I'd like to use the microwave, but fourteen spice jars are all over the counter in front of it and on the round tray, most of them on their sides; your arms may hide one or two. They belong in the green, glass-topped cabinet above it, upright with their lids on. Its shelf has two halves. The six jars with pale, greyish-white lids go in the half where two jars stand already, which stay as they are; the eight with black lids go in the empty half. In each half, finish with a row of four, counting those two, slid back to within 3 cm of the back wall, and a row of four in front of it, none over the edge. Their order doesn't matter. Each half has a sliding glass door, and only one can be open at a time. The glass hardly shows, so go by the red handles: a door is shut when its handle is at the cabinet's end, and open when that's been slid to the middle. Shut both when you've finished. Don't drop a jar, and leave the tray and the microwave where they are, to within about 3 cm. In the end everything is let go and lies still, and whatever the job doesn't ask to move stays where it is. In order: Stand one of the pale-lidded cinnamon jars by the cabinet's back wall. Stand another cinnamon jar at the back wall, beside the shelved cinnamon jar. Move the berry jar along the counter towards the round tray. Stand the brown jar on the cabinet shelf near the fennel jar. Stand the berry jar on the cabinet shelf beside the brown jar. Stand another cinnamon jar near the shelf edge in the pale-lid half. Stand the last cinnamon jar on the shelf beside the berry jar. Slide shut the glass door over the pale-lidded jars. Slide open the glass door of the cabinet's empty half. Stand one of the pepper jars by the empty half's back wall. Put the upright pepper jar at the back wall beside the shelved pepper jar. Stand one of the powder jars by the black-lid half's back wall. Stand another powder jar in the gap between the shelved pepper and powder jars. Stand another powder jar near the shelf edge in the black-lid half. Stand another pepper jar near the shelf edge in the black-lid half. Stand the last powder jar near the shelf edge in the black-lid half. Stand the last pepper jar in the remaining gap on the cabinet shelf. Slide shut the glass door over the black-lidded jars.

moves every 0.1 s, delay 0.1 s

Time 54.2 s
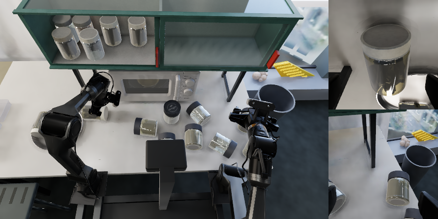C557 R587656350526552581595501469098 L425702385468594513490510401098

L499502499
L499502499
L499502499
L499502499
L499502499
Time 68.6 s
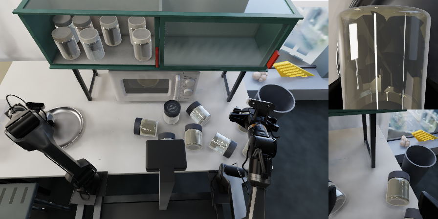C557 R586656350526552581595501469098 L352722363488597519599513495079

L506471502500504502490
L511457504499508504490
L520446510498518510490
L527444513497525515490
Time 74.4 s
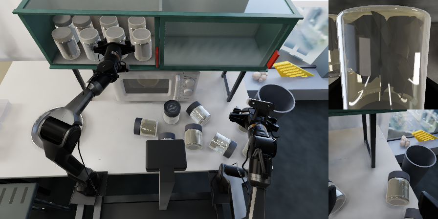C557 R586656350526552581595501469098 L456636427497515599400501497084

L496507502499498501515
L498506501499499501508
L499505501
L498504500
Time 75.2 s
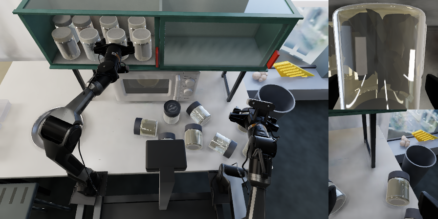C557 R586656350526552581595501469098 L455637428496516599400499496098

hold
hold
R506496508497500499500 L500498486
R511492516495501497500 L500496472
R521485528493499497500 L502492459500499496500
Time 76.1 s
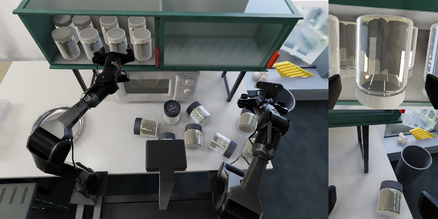C557 R598648365525558578596495473098 L457636412495517598401514493098

R539470553508484501500 L517495480499495463500
R537473549512483501500 L516495483499495462500
R534474545515482501500 L516494484499495462500
R528478537515484500500 L516492485499495462500
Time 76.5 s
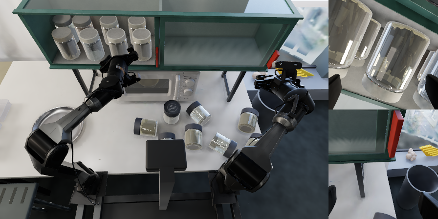C557 R611640383510549586599500488098 L463636407496520598415550486098

R522479530515486499500 L516490486499494461500
R512487518510491499500 L516489487499494461500
R505493508505494500500 L517490488499494461500
R500497502501497500500 L518492489498494461500
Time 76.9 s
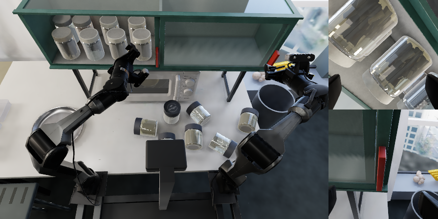C557 R617636391501538593600500499098 L467635404496522598443579480098

R499498500 L519494490498494462500
L519496491497493462500
L520497491497493462500
L520497491497493462500
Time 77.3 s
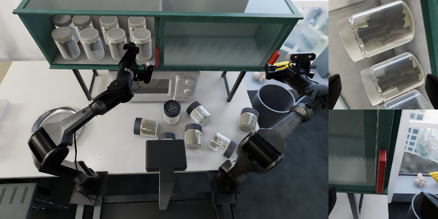C557 R617635391500537593600500500098 L472634401497525597480595475098

L520497491497493462500
L520497491497492462500
L520497491497492463500
L520497490496492463500
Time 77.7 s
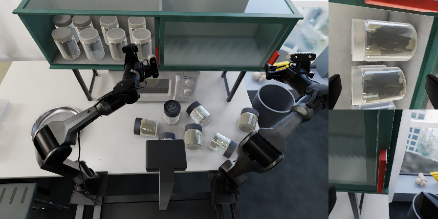C557 R617635391499538593600501501098 L477634398498527596521594474098

L520497490496492463500
L520497490496491462500
L520497490497491462500
L520497490497491463500
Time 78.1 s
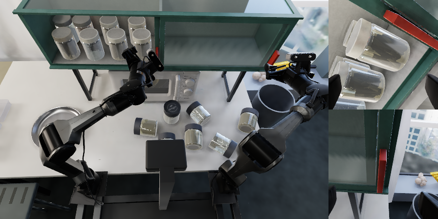C557 R617635391499538593600501501098 L482635396498531595558578476098

L520497490496491463500
L520497490496490463500
L520498490496490463500
L520498490496490463500
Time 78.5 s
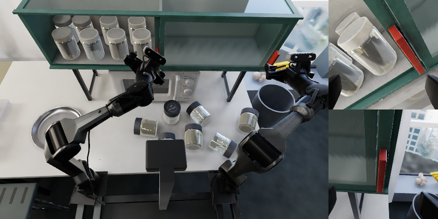C557 R617635391499538593600501501098 L488635393498534594586549484098

L520498490497490463500
L520497489497490464500
L520497489497490464500
L514497492497493475500
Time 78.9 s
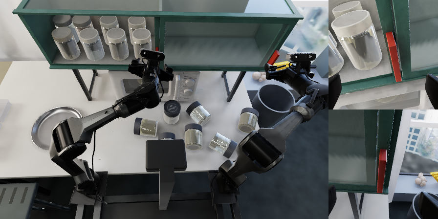C557 R617635391499538593600501501098 L493636390500536593599512496098

L509498495498497486500
L505498497499500494500
L504497497
L504497497
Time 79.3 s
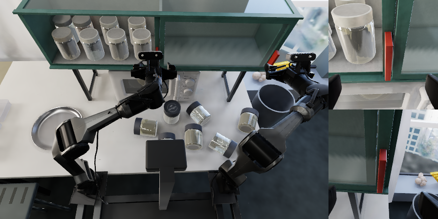C557 R617635391499538593600501500098 L495636389500537593600501500098

L504497497
L504497498
L503497499
L502498499
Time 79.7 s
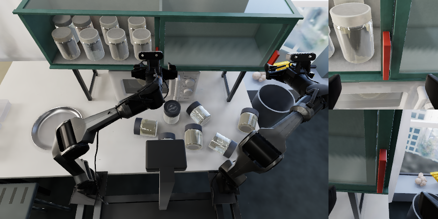C557 R617635391499538593600501501098 L495635389501537593600500499098

hold
hold
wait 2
R501504511500500500460 L501504511500498501460
R502508522501500500460 L502507521499497501460
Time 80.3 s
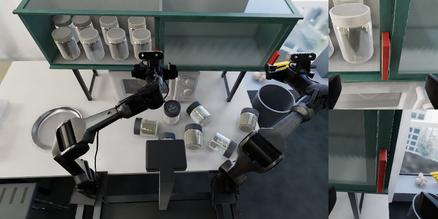C557 R617635391499538593600501500083 L496635389501537593600499499084

R503511531501500500460 L503511530499498501460
R503513534501501499465 L502513535500499501465
R502509529501501499478 L502511531500500501478
R501506523501501499493 L501508525500501501492
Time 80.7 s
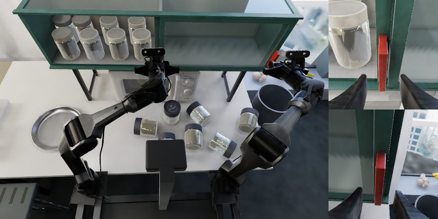C557 R617640401499538592600501501030 L497639399499538593600499501031

R501502514 L500504515
R500500507 L499501508
R500499503501501499477 L498500504501500501477
R500498502501501499477 L498500503501500502477
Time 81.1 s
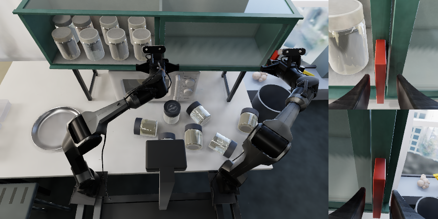C557 R618641404499538593600501501017 L498641402500538592600499500017

R499498502500501499489 L498500503501500501490
R500498502 L501500502
R501499501 L493500502
R501499501 L484501502
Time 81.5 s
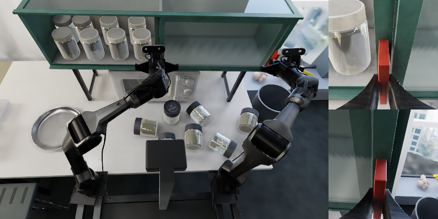C557 R617641404499538593600501501010 L497641402499538593600500501010

R501498501501501500504 L469501502
L456501502500499501504
R492499501 L441502502
R483499501 L433502502499497501500
